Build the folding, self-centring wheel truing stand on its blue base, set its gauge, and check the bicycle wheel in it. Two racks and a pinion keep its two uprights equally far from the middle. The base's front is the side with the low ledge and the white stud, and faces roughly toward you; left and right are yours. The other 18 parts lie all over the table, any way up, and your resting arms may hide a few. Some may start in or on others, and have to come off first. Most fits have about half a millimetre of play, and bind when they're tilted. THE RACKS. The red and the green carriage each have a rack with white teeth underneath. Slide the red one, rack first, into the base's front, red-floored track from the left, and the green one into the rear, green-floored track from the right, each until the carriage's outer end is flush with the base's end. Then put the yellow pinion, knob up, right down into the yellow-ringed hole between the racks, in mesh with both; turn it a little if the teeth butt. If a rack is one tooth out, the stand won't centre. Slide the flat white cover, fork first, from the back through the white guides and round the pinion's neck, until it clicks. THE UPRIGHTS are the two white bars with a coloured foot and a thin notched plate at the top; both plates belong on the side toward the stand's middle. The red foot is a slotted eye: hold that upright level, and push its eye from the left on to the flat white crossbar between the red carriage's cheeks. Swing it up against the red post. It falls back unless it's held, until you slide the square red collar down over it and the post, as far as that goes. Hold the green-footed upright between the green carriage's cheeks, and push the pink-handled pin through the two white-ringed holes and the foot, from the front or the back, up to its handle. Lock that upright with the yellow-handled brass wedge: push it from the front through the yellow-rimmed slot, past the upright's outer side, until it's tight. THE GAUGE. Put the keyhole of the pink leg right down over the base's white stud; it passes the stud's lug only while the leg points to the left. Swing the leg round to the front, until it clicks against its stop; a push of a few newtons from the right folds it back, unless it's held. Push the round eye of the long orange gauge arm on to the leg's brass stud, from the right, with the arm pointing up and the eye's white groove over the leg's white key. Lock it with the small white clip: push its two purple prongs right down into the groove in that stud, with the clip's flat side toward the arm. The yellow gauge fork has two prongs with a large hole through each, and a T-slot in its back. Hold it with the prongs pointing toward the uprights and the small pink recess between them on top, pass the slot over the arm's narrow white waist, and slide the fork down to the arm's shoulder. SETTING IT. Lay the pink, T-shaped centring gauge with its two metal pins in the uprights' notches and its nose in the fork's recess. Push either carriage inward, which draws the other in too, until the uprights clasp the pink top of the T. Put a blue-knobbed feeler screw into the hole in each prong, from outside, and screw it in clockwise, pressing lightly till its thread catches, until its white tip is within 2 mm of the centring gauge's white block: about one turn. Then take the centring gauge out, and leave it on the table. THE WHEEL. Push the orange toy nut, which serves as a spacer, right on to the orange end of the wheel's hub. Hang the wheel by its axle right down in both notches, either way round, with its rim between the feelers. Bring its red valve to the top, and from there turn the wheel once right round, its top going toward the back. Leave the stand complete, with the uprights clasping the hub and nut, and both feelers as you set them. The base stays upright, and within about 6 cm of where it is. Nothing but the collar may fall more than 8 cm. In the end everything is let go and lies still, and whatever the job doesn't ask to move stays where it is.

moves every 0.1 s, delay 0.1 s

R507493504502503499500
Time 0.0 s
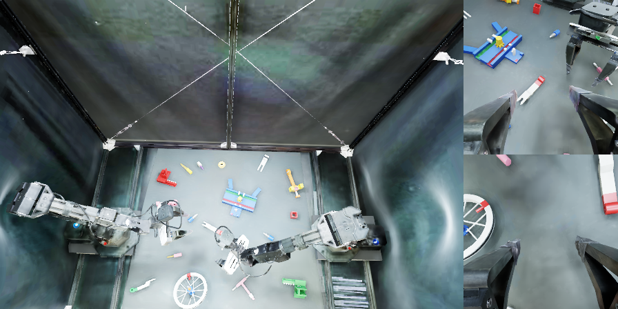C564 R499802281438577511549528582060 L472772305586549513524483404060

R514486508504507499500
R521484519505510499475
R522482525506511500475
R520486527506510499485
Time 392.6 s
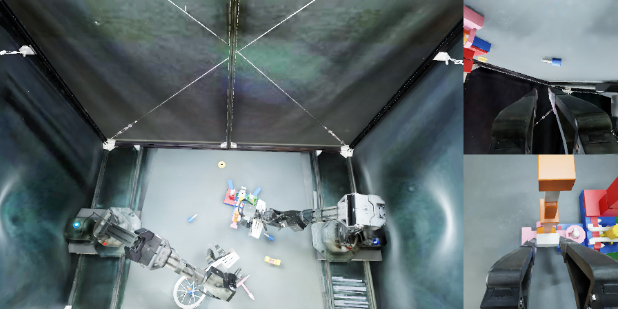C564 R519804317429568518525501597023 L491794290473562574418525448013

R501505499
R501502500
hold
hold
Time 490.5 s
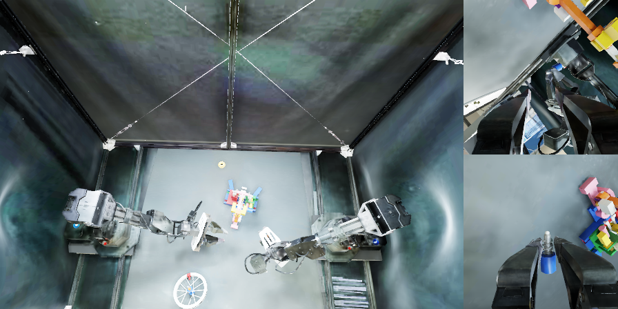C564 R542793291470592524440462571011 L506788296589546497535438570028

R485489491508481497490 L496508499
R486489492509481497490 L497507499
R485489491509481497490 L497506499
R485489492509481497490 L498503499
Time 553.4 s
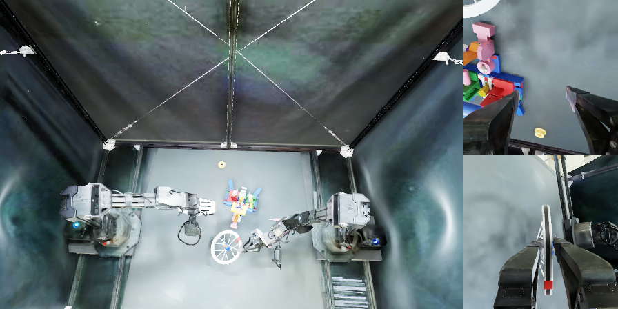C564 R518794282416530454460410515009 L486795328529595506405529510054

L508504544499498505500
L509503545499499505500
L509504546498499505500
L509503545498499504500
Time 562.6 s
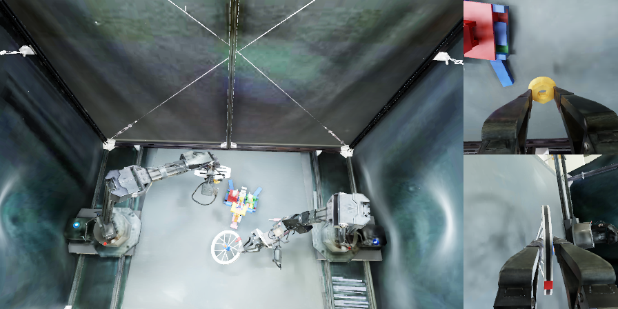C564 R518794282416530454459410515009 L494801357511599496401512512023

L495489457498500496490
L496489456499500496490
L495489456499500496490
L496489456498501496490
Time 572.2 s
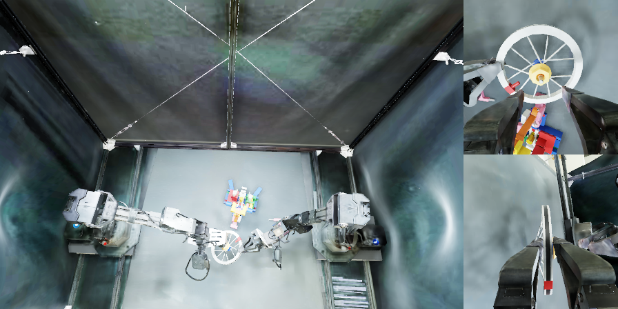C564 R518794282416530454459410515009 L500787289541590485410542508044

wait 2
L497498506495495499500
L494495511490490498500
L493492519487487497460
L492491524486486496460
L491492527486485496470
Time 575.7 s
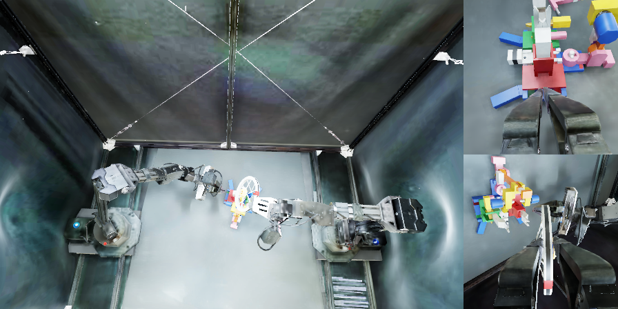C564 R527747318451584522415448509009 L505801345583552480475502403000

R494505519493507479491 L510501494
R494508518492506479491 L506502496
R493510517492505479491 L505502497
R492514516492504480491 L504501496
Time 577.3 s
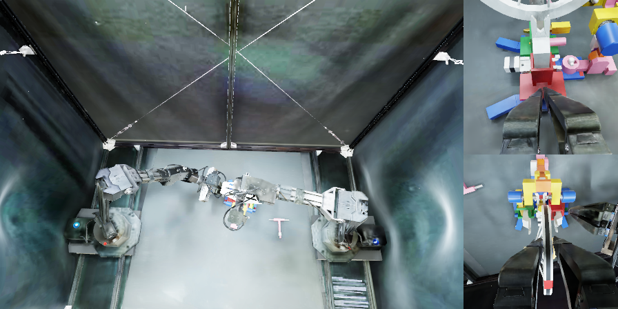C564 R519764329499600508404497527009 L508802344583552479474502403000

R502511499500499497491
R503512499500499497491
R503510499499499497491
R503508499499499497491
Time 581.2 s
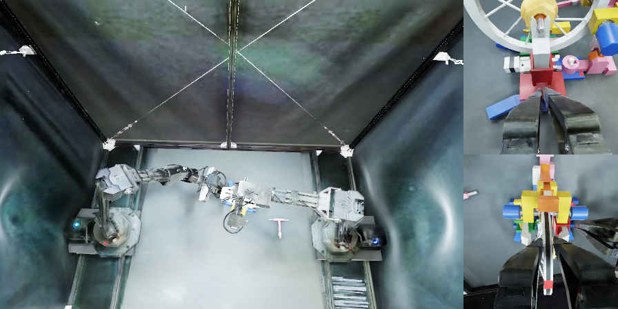C564 R520778329502600507403501525010 L508802344583552479474502404000

R499505499
R500503499
hold
hold
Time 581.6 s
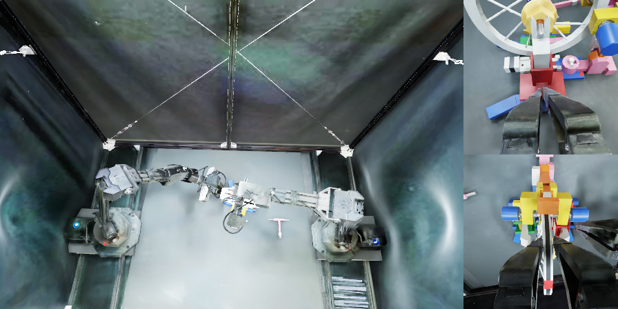C564 R520778329502600507403500525010 L508802344583552479474502404000

hold
hold
hold
hold
R500501499500500500521
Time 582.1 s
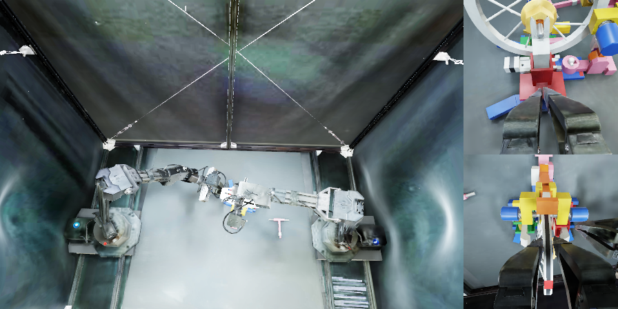C564 R520778329502600508403500526010 L508802344583552479474502404000

R500500500500500500521
R500500500500500500516
hold
hold
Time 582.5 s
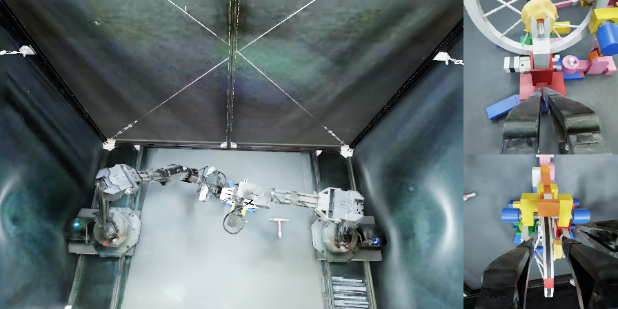C564 R520779329502600507403500526029 L508802344583552479474502404000

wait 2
R499493500 L506500498
R499487499 L512499497499500499500
R498482499 L512500496
R496480499 L509500496
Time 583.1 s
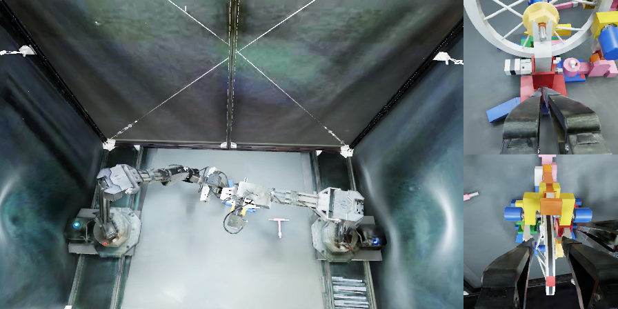C564 R521777329504600507403502526029 L510802343583552478474502404000

R496481499 L505500498
R497482498 L504500499
R496482498 L503500499
R496482498 L504499499
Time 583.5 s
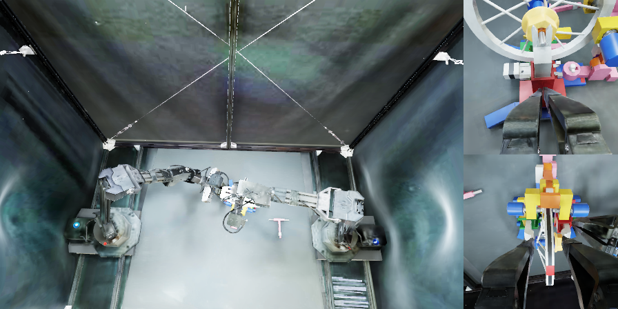C564 R521775329505600507404503526029 L511802343583551478474501404000

R496482498501499503500 L504499499
R496483499501499503500 L504499499
R497486499 L503500498
R497488500 L502501498
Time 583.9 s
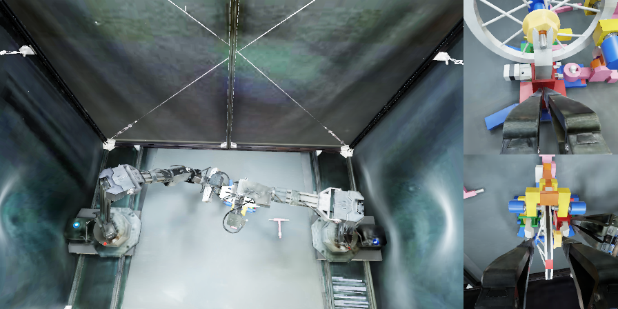C564 R520772328504600507403502526029 L512802343583551478474501403000

R497490500 L502500499
R497490500 L502500499
R497490500 L502499499
R497490500
R498492500
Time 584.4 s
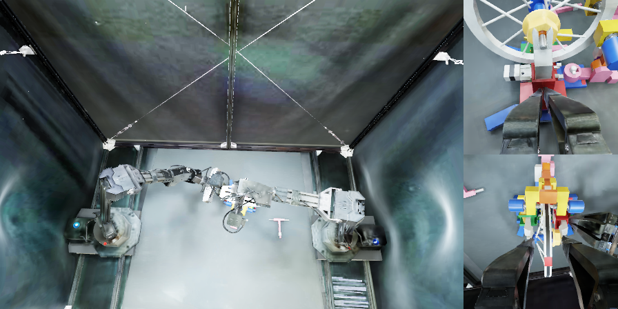C564 R520770328503600507403501526029 L512802343583551478474501403000

R499496500
hold
hold
hold
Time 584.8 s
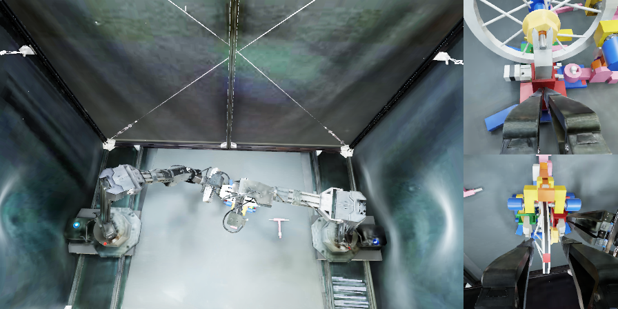C564 R520769328502600508403500526029 L512802343583551478474501403000

hold
hold
hold
L501500499
L502499499
L502501499
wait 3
L501501498
L501500498
hold
L502500499
hold
L501501498
hold
L501500498
hold
hold
R499498500501501504500
R499497500501502508500
R501495500503503513500
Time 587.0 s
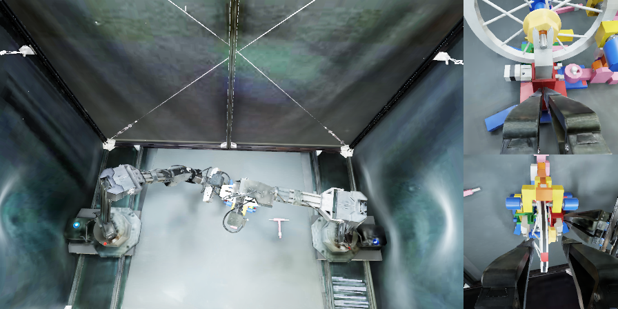C564 R519768328497600509403495526029 L512802343583551478474501403000

R503495500504504516500 L501499498
R503495501504504519505
R504497501504504519505
R504499502503505519511 L501500498
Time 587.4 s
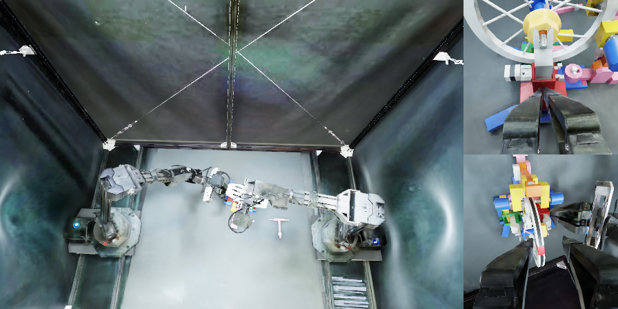C564 R519764329475596515408472528033 L512802343583551478474501403000

R505500502503505519509 L501500498
R505503502502505519511
R506503504502504519507
R506505505502505519509
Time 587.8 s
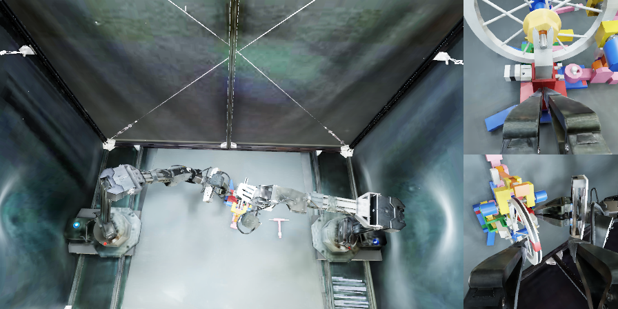C564 R520762329456587519418452530045 L512802343583551478474501403000

R507505506501505520506
R508507507500505520507
R508509507500506519505
R508510507499506519500
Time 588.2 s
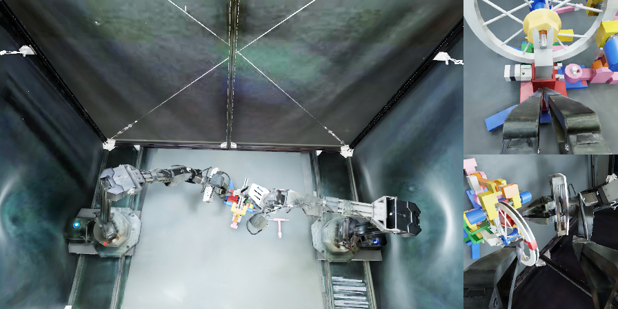C564 R522761330433570524437429532055 L512802343583551478474501403000

R507512506499505519500
R508513507498504519500
R509514507498504519500
R510515507496504519500 L501500498
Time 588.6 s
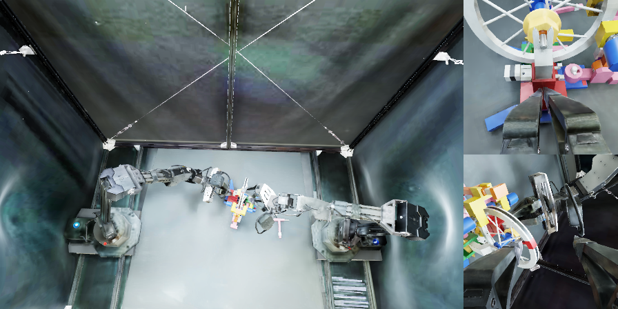C564 R524761331420554527455417534056 L512802343583551478474501403000

R510516507496505520500 L501500498
R510518507494505519500
R510519508492505519500
R509523508491504518500
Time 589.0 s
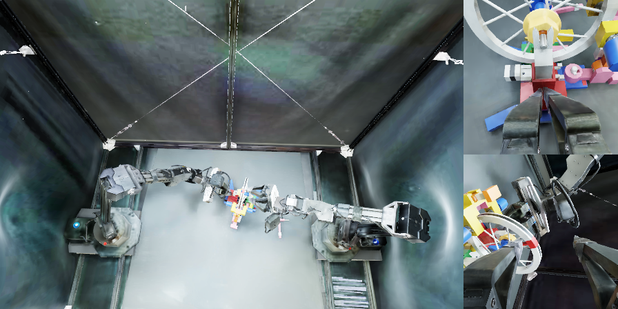C564 R526764332409530528482409539056 L512802343583551478474501403000

R508523508491503516500
R506520505492502510500
R505520505492501508500
R504521504491501509500
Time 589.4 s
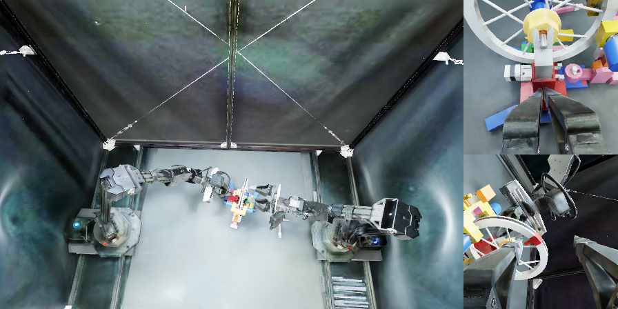C564 R527766334405514527499411545056 L512802343583551478474501403000

R504519505491501510500
R501518504491500510500
R499517504491500510500
R500515503492500508500
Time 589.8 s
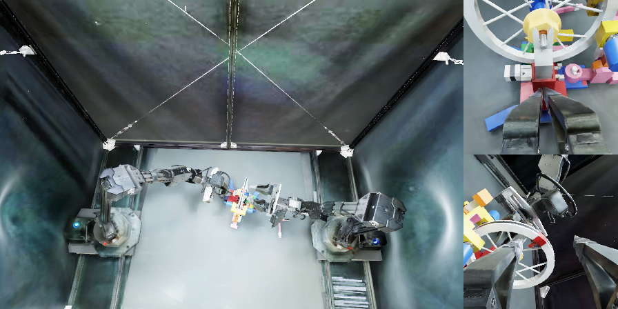C564 R526769335403502526512415552056 L512802343583551478474501403000

R502513503495500503500 L501499498
R503512502496500500500
R503512502496501498500
R503511502497501498500 L501499497
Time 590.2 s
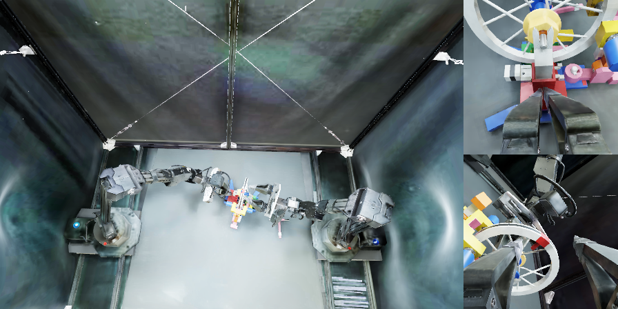C564 R526769336403498525516417554056 L512802343583551478474501403000

R503512501497501498500 L501499498
R503509501
R503506501
R502503501
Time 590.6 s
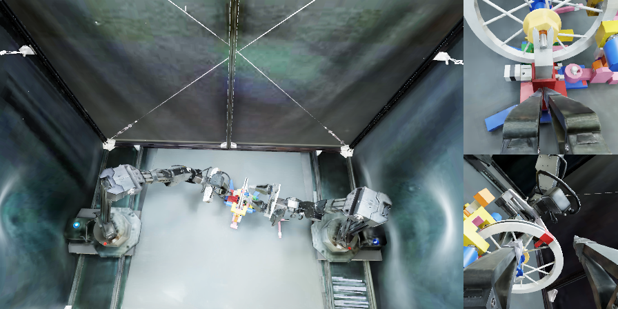C564 R526771336403499526515418555056 L512802343583551478474501403000

R502502500
hold
hold
hold
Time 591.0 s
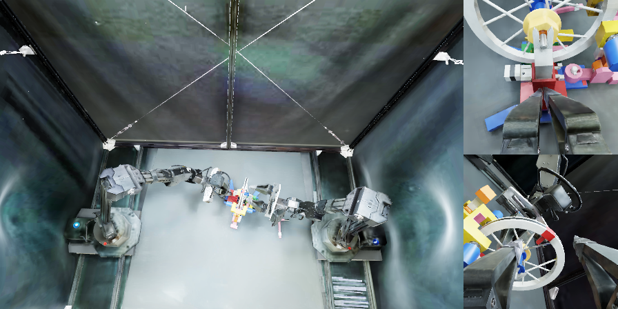C564 R526772336403500526515418555056 L512802343583551478474501403000

L501500497
hold
R494500501
R489500503
R486500504
R484498503
R485497502
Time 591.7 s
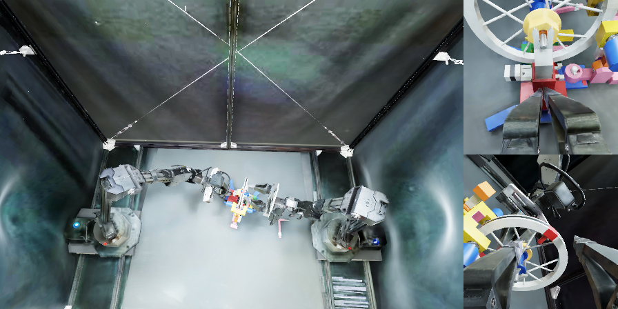C564 R525773337404501527515418556056 L512802343583551479474501403000

R490495503499499501500
R494494504497499501500 L501499498
R497493506496499502500
R498491509497500503500
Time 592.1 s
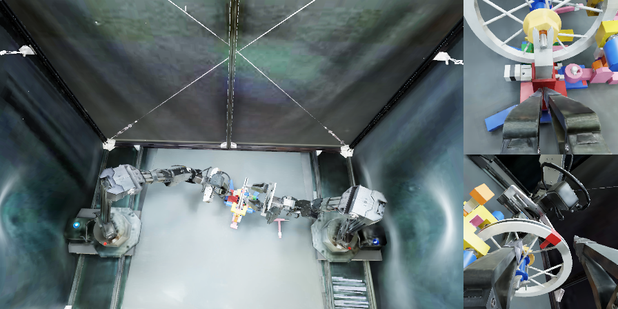C564 R523774338403502526514421560056 L512802343583551479474501403000

R498489510497500503500
R497489506 L500499498
R497490505
R497491502
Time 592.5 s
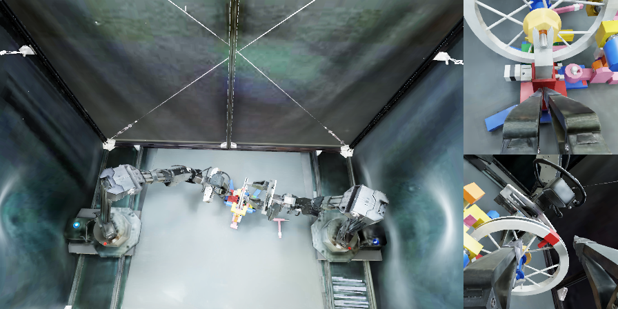C564 R523773340403503526514423562056 L512802343583551479474501403000

R497492503
R497492503
R497492503
R498493503
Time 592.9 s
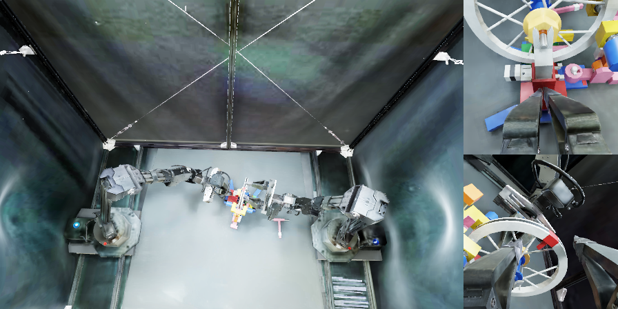C564 R523772340403502525515423562056 L512802343583551479474501403000

R498495501
R499498501
hold
hold
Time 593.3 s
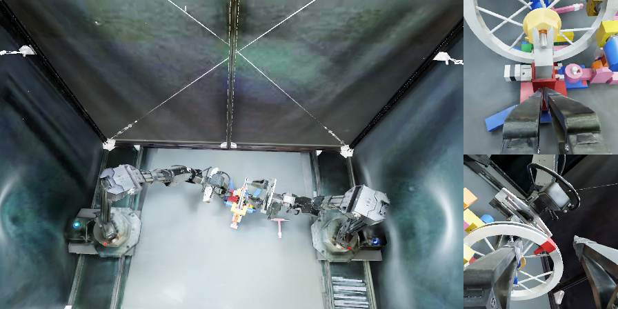C564 R522771340403501526516423561056 L512802343583551479474501403000

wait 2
R502499509495500502500
R504497518490500503500
R506500525487501503500
R507503527487501503500
R506510524487500503500
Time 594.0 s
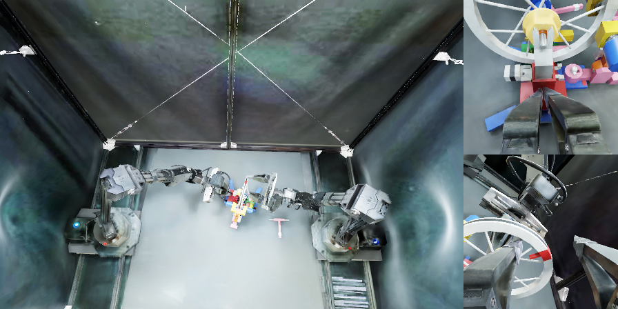C564 R524770346403500526519432570056 L512802343583551478474501403000

R506514523487500503500
R504518519487499503500
R504521517486499503500
R504525514486499503500
